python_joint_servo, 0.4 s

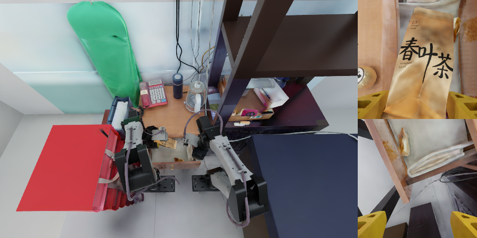R joints 15 62 41 -63 -10 -54, 158 -76 445, 6 20 -98, 94 -34 -2, 60. L joints 17 80 47 -59 27 109, 219 139 433, 10 -44 -89, -99 0 -11, 51. Camera -95 24 1236, 48 0 -88, -1 -100 0
right.servo_j([0.264, 1.075, 0.710, -1.096, -0.179, -0.947])
right.gripper.move(0.060)
left.servo_j([0.290, 1.400, 0.819, -1.026, 0.476, 1.896])
left.gripper.move(0.051)

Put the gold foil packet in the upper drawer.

right.servo_j([0.228, 1.056, 0.756, -1.146, -0.196, -0.982])
left.servo_j([0.295, 1.383, 0.737, -0.999, 0.440, 1.869])
left.gripper.move(0.045)
